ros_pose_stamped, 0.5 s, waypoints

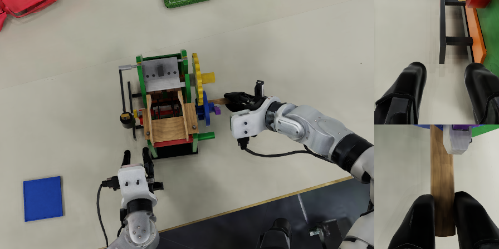R 373 -125 46, 62 56 -55, 70 -9 71, 13. L 313 93 46, 93 -13 -34, -13 -99 0, 24. Camera 149 32 835, 24 -7 -97, -27 -96 0
right_pose: {position: {x: 0.3727, y: -0.1249, z: 0.0456}, orientation: {x: 0.568, y: 0.671, z: 0.471, w: 0.065}}
right_gripper: {position: 0.0135}
left_pose: {position: {x: 0.3125, y: 0.0932, z: 0.0458}, orientation: {x: 0.816, y: -0.053, z: 0.574, w: 0.040}}
left_gripper: {position: 0.0240}

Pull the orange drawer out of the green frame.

right_pose: {position: {x: 0.3830, y: -0.1260, z: 0.0617}, orientation: {x: 0.566, y: 0.671, z: 0.475, w: 0.057}}
right_gripper: {position: 0.0000}
left_pose: {position: {x: 0.3123, y: 0.0930, z: 0.0453}, orientation: {x: 0.817, y: -0.050, z: 0.573, w: 0.038}}
left_gripper: {position: 0.0245}
